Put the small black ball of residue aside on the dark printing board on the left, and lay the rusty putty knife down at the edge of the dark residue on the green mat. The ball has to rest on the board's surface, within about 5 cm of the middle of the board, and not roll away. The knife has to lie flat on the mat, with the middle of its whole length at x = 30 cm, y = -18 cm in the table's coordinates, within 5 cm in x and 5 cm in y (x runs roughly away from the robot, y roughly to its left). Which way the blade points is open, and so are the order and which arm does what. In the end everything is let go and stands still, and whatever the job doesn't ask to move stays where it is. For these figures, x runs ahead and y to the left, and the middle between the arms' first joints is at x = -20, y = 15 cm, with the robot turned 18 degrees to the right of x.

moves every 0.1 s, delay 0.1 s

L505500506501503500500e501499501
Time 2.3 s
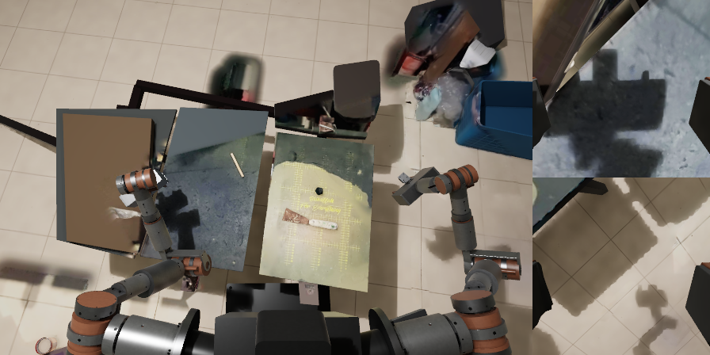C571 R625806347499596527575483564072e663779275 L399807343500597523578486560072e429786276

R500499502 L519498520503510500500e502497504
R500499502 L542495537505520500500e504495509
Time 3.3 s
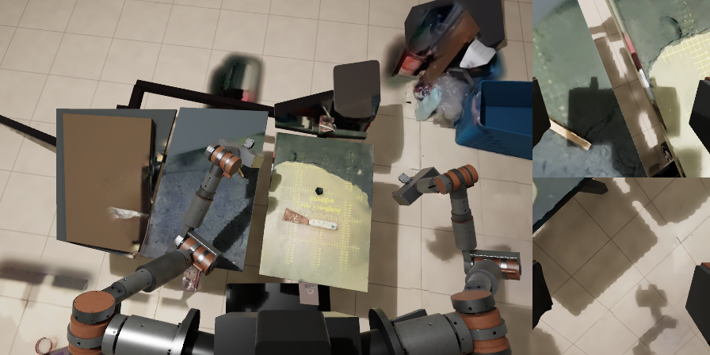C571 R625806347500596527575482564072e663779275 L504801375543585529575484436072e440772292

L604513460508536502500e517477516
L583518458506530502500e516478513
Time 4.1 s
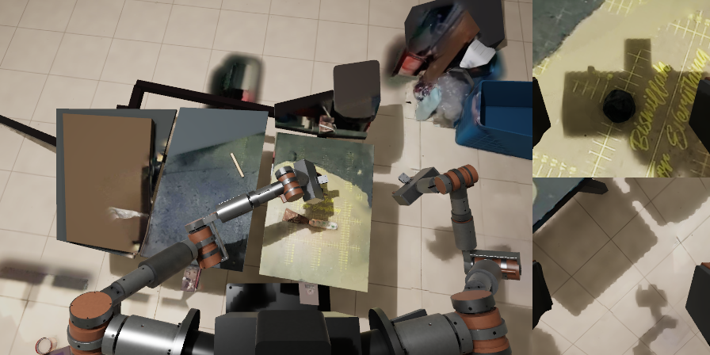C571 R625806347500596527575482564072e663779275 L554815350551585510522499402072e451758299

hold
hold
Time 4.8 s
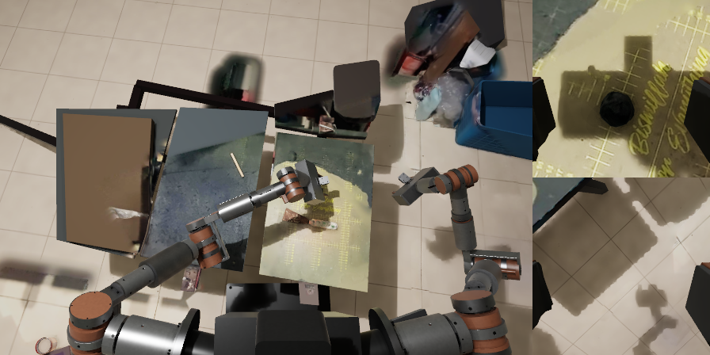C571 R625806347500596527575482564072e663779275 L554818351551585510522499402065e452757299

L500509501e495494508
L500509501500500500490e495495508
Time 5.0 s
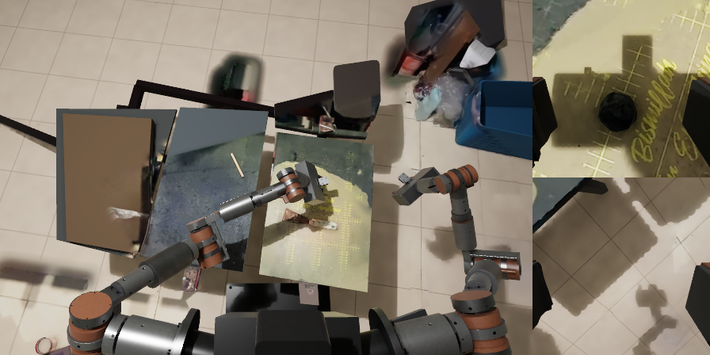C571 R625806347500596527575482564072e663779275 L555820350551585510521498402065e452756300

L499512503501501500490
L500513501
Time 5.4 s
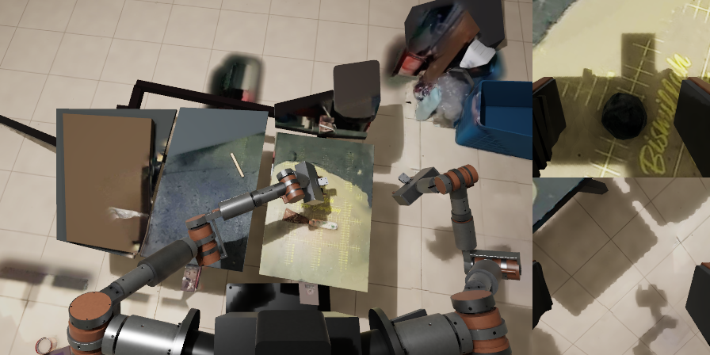C571 R625806347500596527575482564072e663779275 L555824352551585511521500402056e452755301

L500512500
L500512499
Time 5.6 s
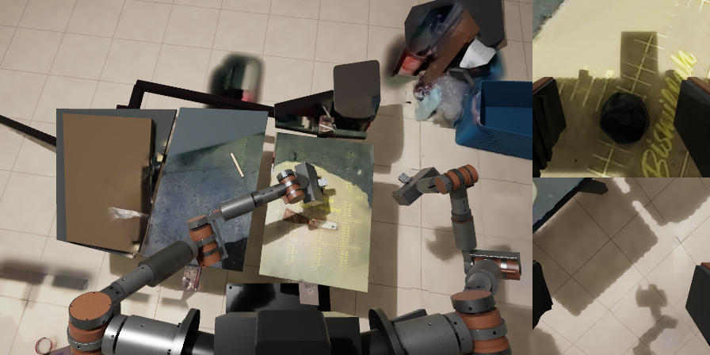C571 R625806347500596527575482564072e663779275 L555827352551585511520500402056e452755301

L500509499
L500506500
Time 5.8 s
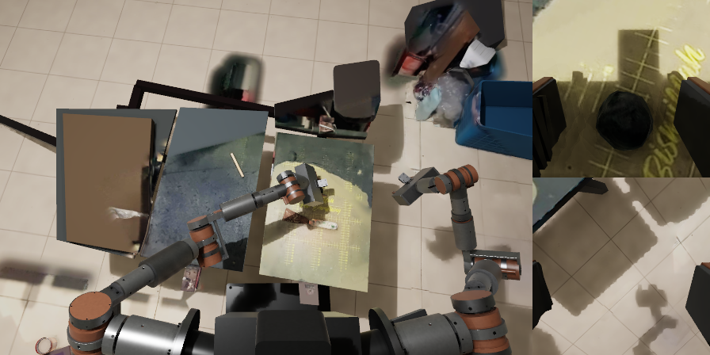C571 R625806347500596527575482564072e663779275 L555829352552585511521500402056e453755300

L500505500
L499503500500500500460
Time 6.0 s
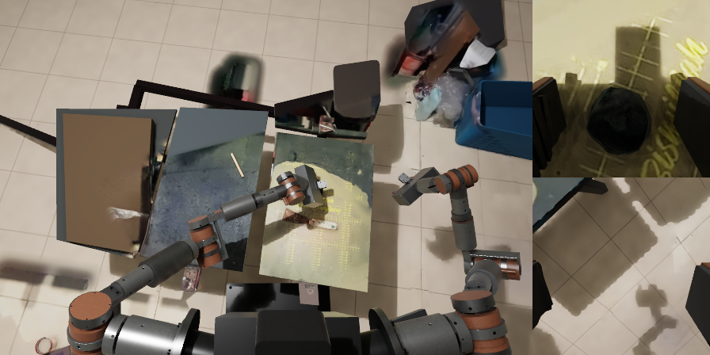C571 R625806347500596527575482564072e663779275 L555831351551585510521499402056e453755300

L499500500500500500460
L500500500500500500465
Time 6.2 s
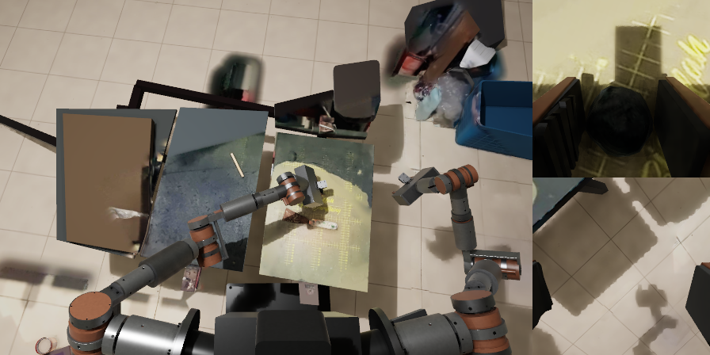C571 R625806347500596527575482564072e663779275 L555831351551585510521499402023e453755300

L500500500500500500478
L500500500500500500479
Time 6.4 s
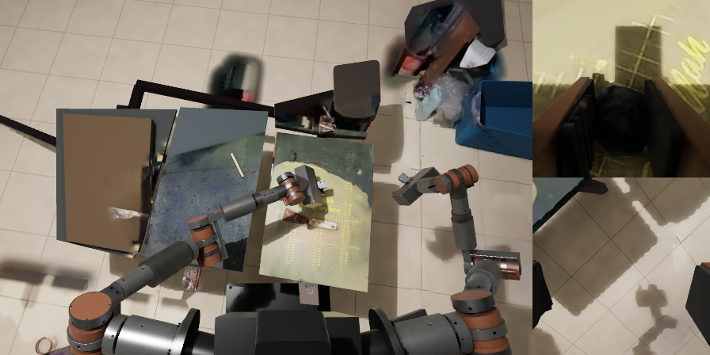C571 R625806347500596527575482564072e663779275 L555831351551585510521499402022e453755300

L500500500500500500479
L500494500
L500488500
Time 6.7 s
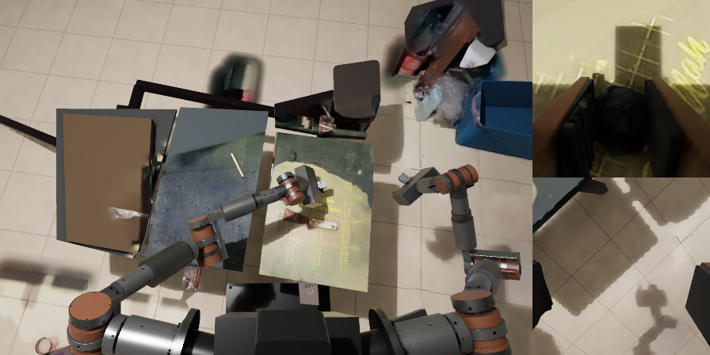C571 R625806347500596527575482564072e663779275 L555829351552585510521499402022e453755301

L500486500
L500492501
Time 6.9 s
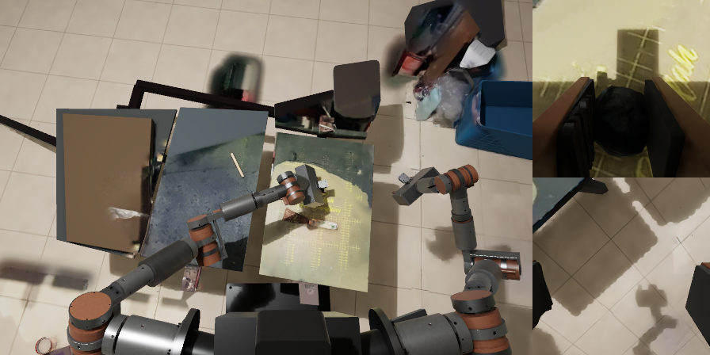C571 R625806347500596527575482564072e663779275 L555827351552585510521499402022e452755301

L500492501
L500488500
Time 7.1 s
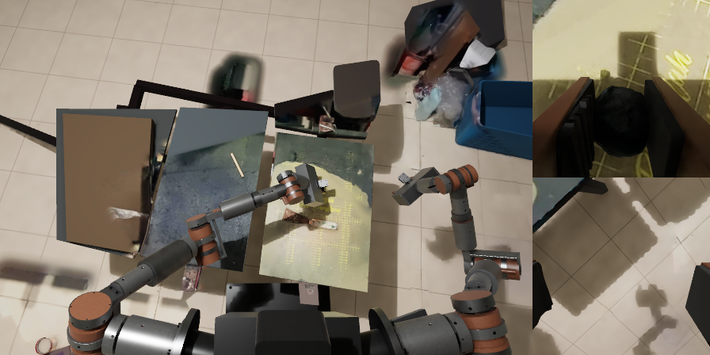C571 R625806347500596527575482564072e663779275 L555825351552585510521499402022e451755302

L501486500
L501492500
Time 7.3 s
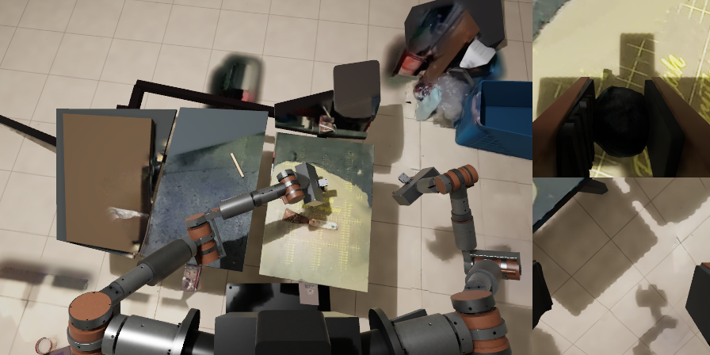C571 R625806347500596527575482564072e663779275 L555822351552585510521499402022e451754302

L500498501
hold
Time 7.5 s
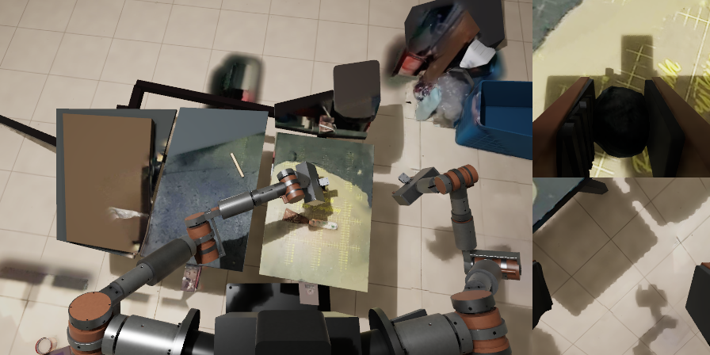C571 R625806347500596527575482564072e663779275 L555822351552585510521499402022e451754302

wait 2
L498500500e498502500
L489502500498500499490e491509499
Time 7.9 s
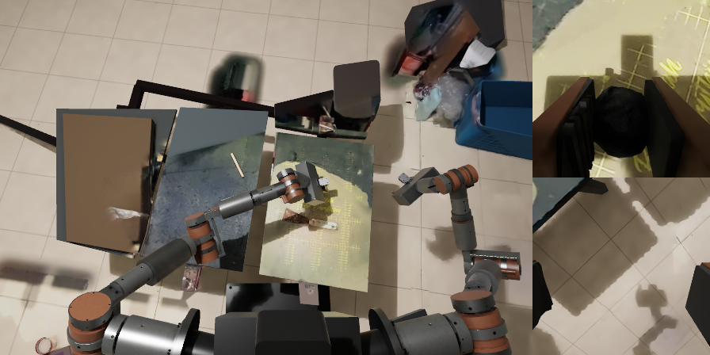C571 R625806347500596527575482564072e663779275 L555821351552585510520499402022e450755303

L477503502495499498490e482518497
L465503507494499497490e474525495
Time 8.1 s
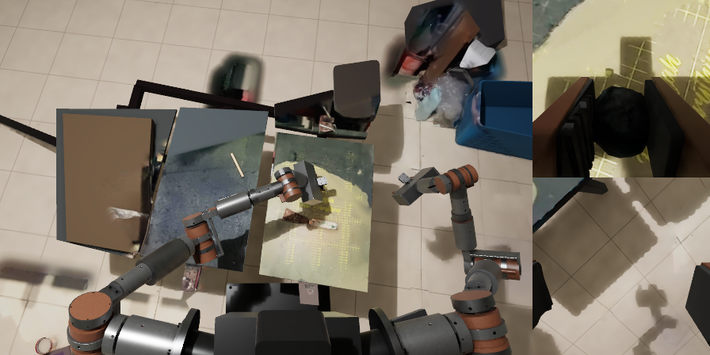C571 R625806347500596527575482564072e663779275 L550822352553585508521496402022e446758302

L451504512494498496490e466531491
L436503518495496495490e459535487
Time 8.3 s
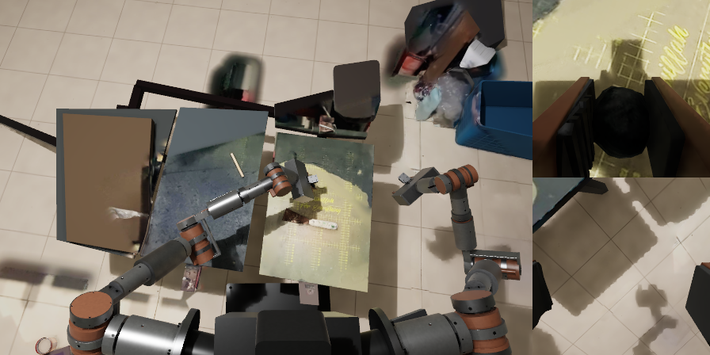C571 R625806347500596527575482564072e663779275 L540822354555583504521491403022e439765300

L420504523497495496490e455536483
L405505525499494498490e453534479
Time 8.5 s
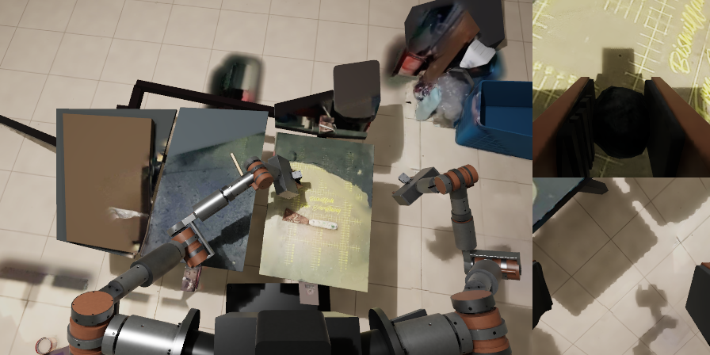C571 R625806347500596527575482564072e663779275 L523823359557582504524488404022e430772297

L394505522501493500490e452532475
L388504519503492501490e453528472
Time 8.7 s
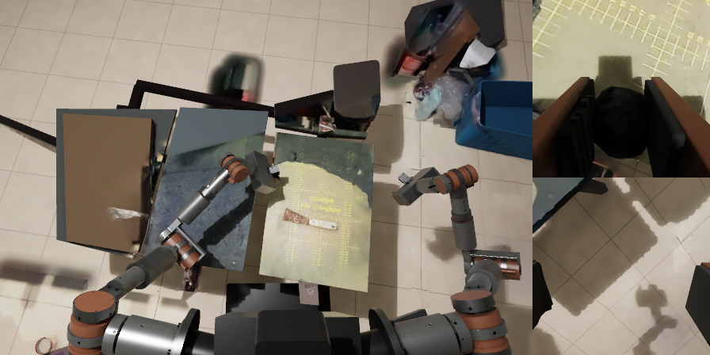C571 R625806347500596527575482564072e663779275 L500823364557582507528489405022e420779292

L386503512504492503490e456523471
L394501505504493505490e462517474
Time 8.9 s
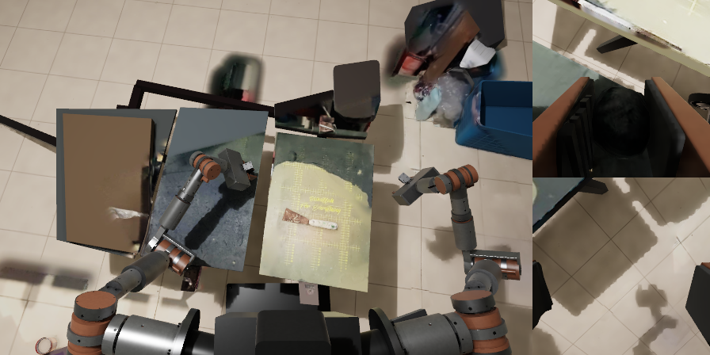C571 R625806347500596527575482564072e663779275 L475824367555582513533492406022e410784286

L410499500504494505490e469513477
L433498497503495504490e477508482
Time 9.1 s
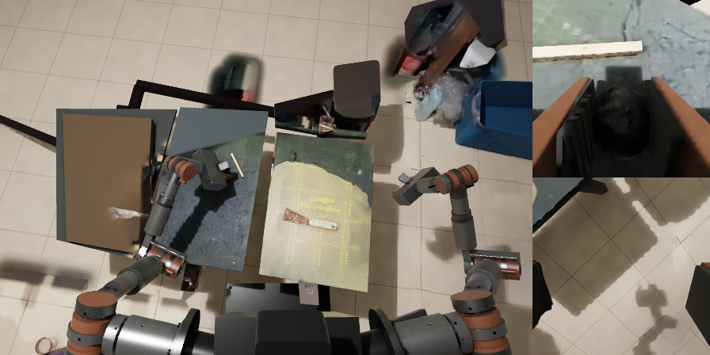C571 R625806347500596527575482564072e663779275 L455823367551584518538497407022e404787281

L460499497502497503490e486504490
L485500499e495501496
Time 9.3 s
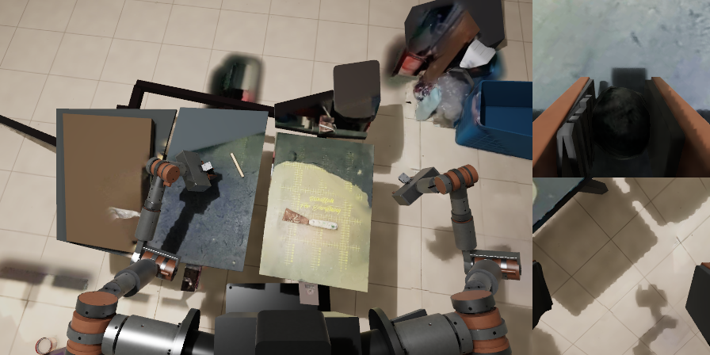C571 R625806347500596527575482564072e663779275 L445823366548585521540499408022e400788279

L498500500
hold
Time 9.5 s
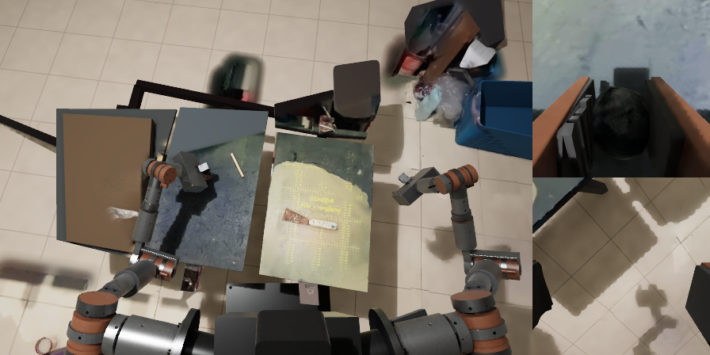C571 R625806347500596527575482564072e663779275 L445823366548585521540500408022e400788278

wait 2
L500506500
L500512500
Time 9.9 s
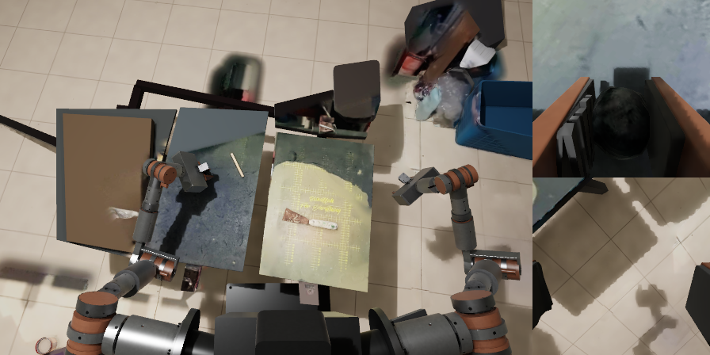C571 R625806347500596527575482564072e663779275 L445824366548585521540500408022e400789277

L500508499
L500509499
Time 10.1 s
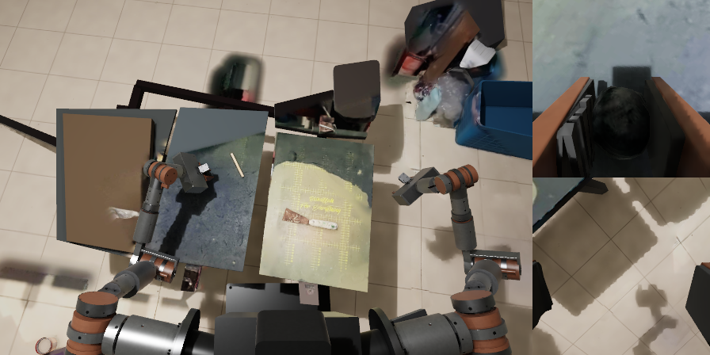C571 R625806347500596527575482564072e663779275 L445826366548585521540500408022e400789277

L500512500
L499508499
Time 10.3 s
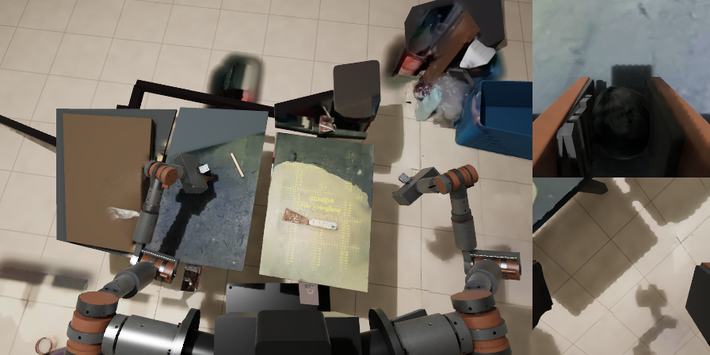C571 R625806347500596527575482564072e663779275 L445828366548585521540500408022e399789276

L499504500
L500504500
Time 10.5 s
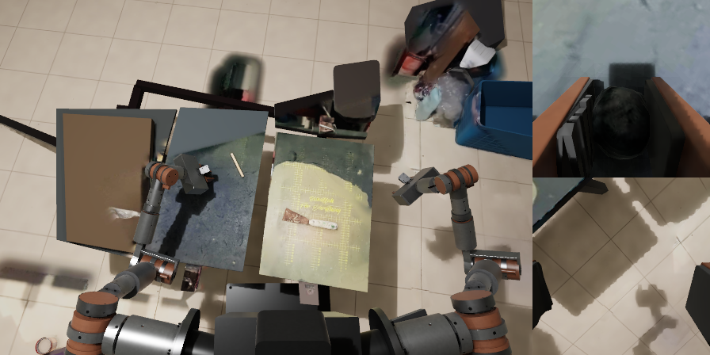C571 R625806347500596527575482564072e663779275 L445829366548585521540500408022e399789276

L500502500500500500535
L500501500500500500535
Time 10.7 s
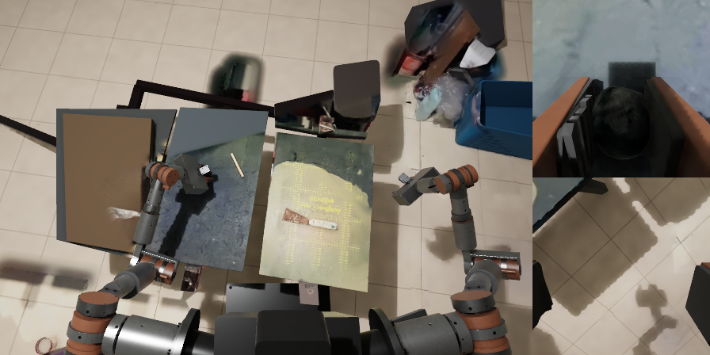C571 R625806347500596527575482564072e663779275 L445829366548585521540500408035e399789276

L500500500500500500521
hold
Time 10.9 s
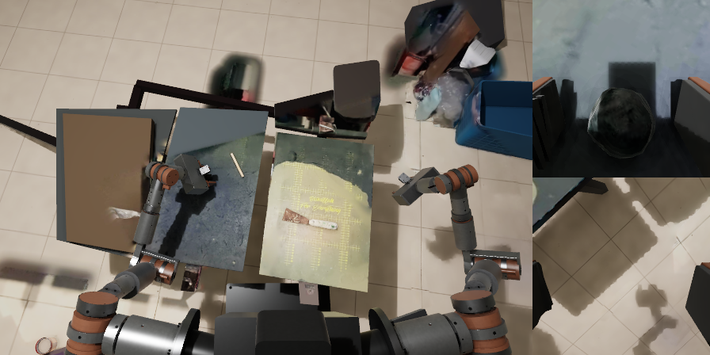C571 R625806347500596527575482564072e663779275 L445829366548585521540500408056e399789276

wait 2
L501494500
L500488500
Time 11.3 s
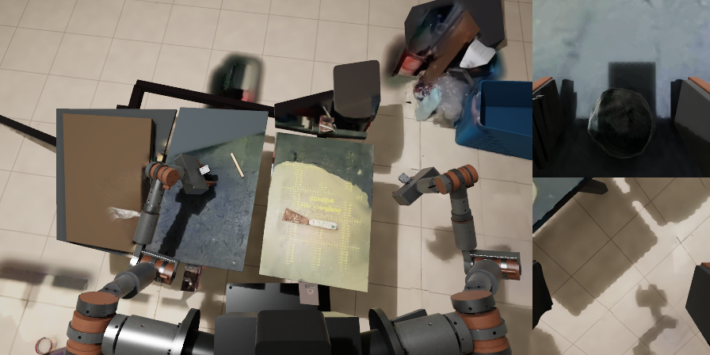C571 R625806347500596527575482564072e663779275 L445829365548585520540499408056e399789276

L500486500
L500486500
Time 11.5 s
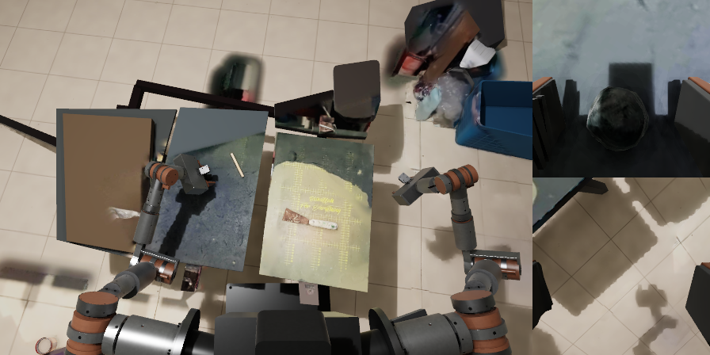C571 R625806347500596527575482564072e663779275 L445827365548585520540499408056e400789277

L500487501
L500487501
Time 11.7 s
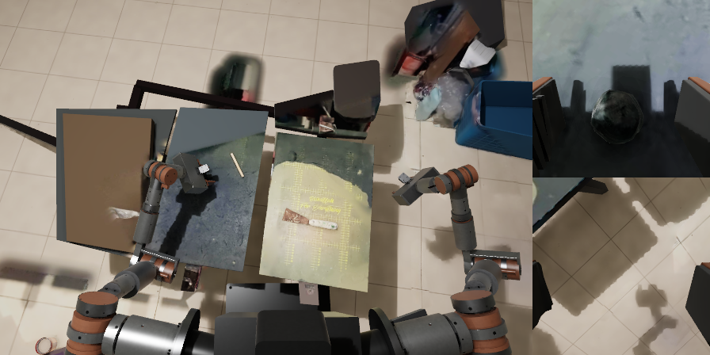C571 R625806347500596527575482564072e663779275 L445824365548585520540499408056e400789277

L500486500
L500486501
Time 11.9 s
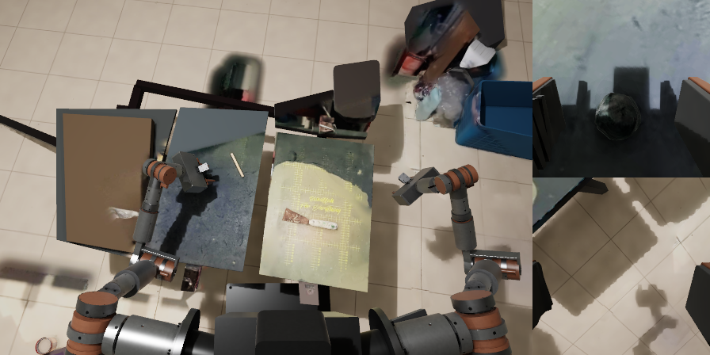C571 R625806347500596527575482564072e663779275 L445821365548585520540499408056e400788279

L500486501
L500487500
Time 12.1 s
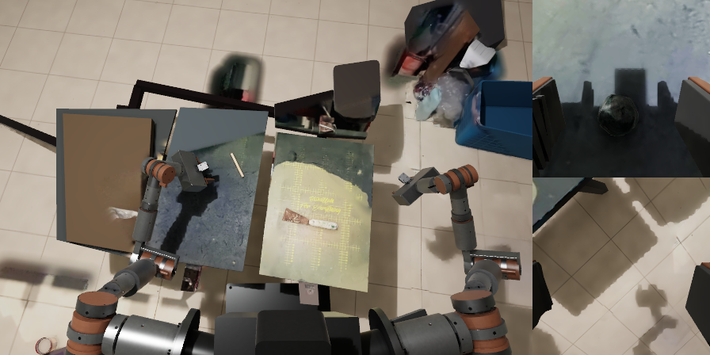C571 R625806347500596527575482564072e663779275 L445818365548585520540499408056e400788280

L500493500
hold
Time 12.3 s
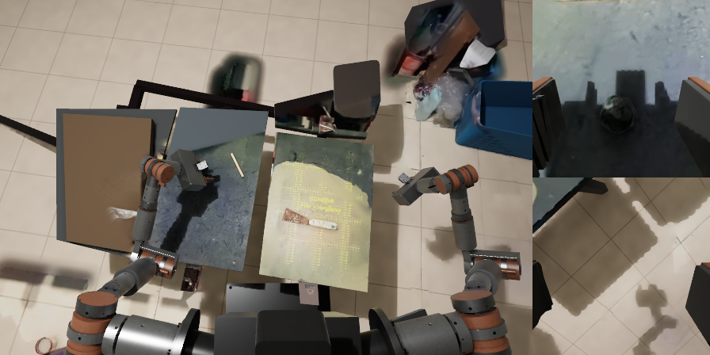C571 R625806347500596527575482564072e663779275 L445816365548585520540500408056e400787280

hold
hold
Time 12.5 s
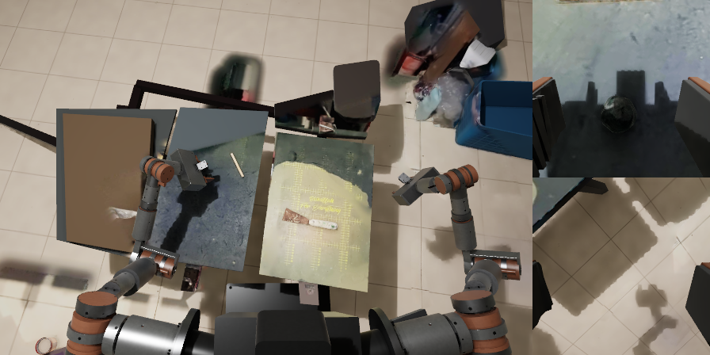C571 R625807347500596527575482564072e663779275 L445816365548585520540499408056e400787280

R494503498499499500500e496502501
R478512494496496501500e485506503
R458522489492492502500e471511506
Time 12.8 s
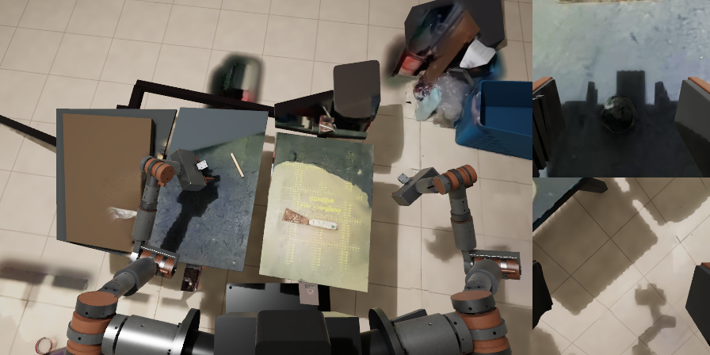C571 R619810345499597523572485567072e659781276 L445816365548585520540499408056e400787280

R436528483489488503500e457514509
R420527478489484502500e447513512
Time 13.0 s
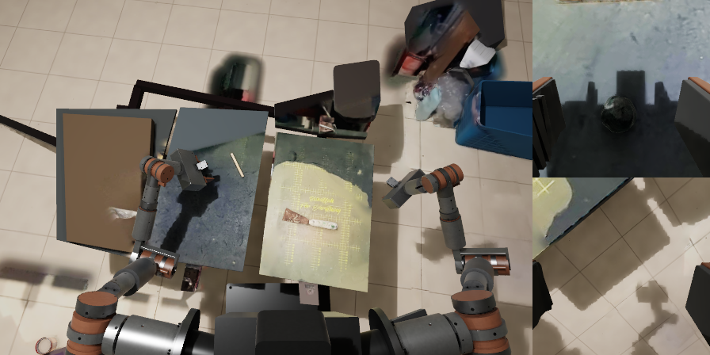C571 R605817341495599514565493575072e649784278 L445816365548585520540499408056e400787280

R410523472490480500500e440510512
R407516468491477499500e436506512
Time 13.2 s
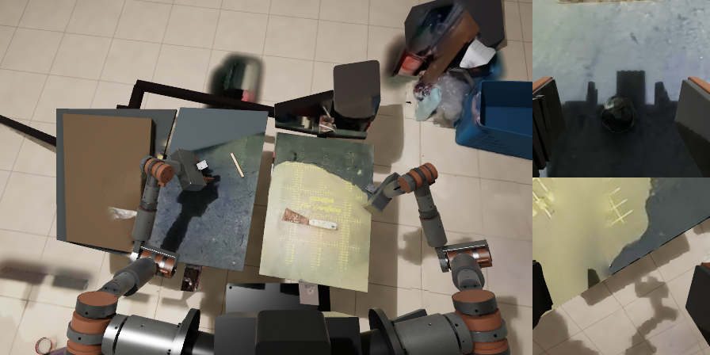C571 R590821336495600507556497583072e639785280 L445816365548585520540499408056e400787280

R410507466493476498500e437501512
R421499468497477497500e443496510
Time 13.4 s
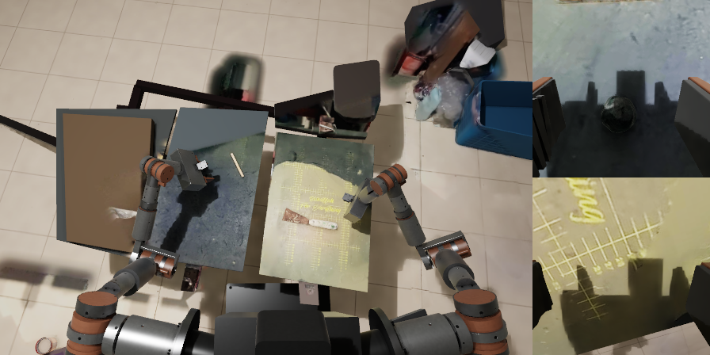C571 R571823328496600500541501591072e626786282 L445816365548585520540499408056e400787280

R435496473499479496500e451494507
R452494479500484497500e463493506
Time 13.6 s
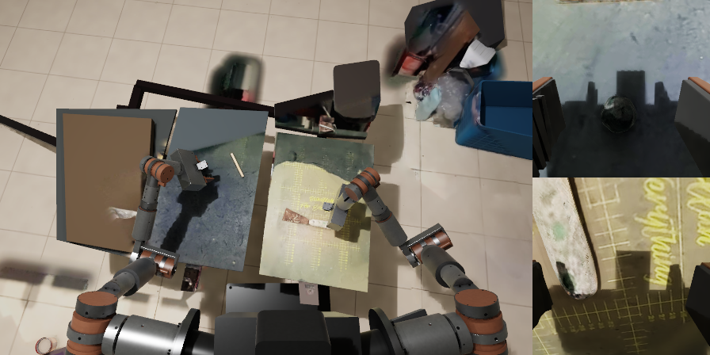C571 R555822320499600499523501597072e614785285 L445816365548585520540499408056e400787280

R472495487501491498500e479496503
R490498496501497499500e492498501
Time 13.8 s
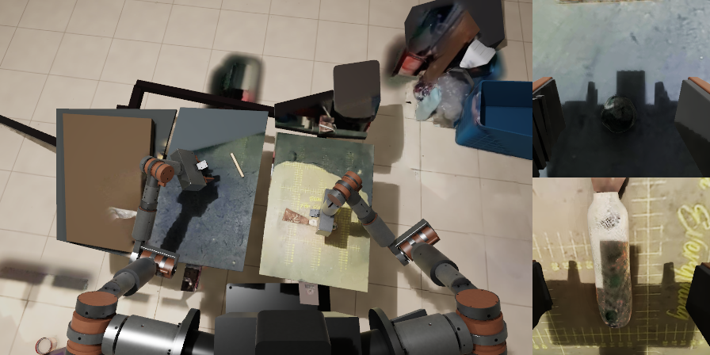C571 R550822318500600500518500598072e610784285 L445816365548585520540499408056e400787280

R498499499
R500500500
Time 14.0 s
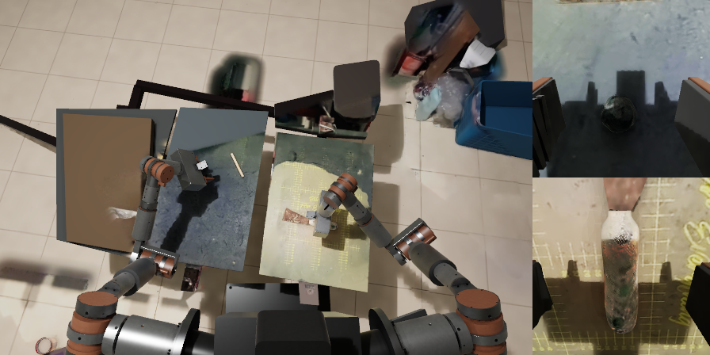C571 R549821318500600500517500599072e609784285 L445816365548585520540499408056e400787280

hold
hold
R501506500500499500487
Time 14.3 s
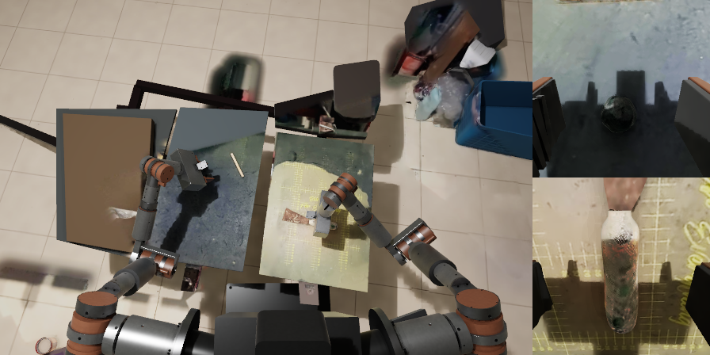C571 R549821318500600500517500599072e609784285 L445816365548585520540499408056e400787280

R502512500500498500487
R504513500500498500495
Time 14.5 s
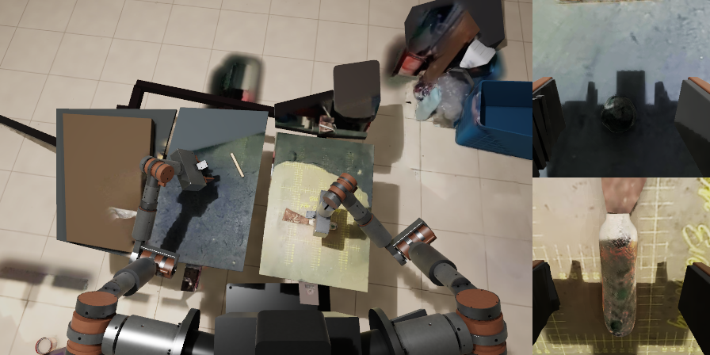C571 R549823318500600500516500599061e610784285 L445816365548585520540499408056e400787280

R503510499
R502511499500500500494
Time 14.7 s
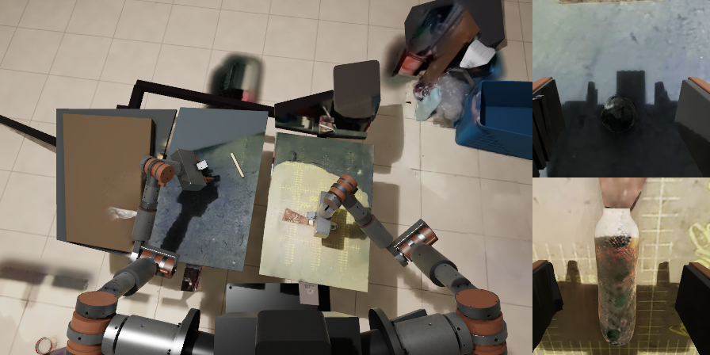C571 R550826318500600500515500599060e611785284 L445816365548585520540499408056e400787280

R501512500500499500494
R502512500
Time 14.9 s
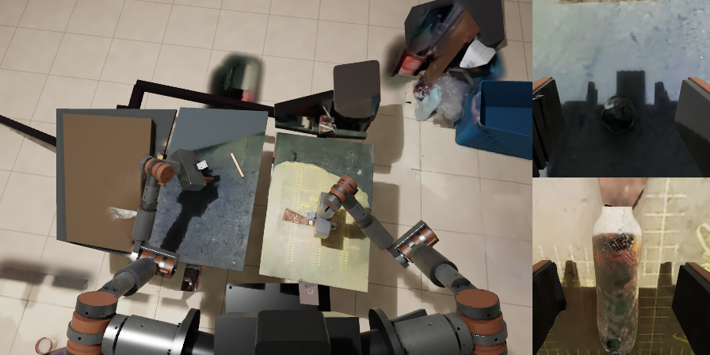C571 R550828318500600500514500599056e612785283 L445816365548585520540499408056e400787280

R501511500
R501507499
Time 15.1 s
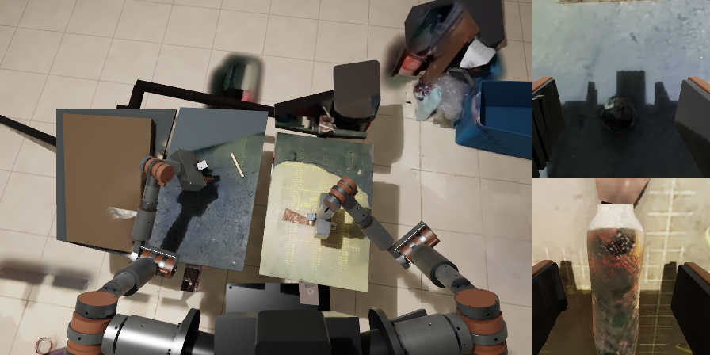C571 R550831318500600500514500599056e613786282 L445816365548585520540499408056e400787280

R501504499
R500504500
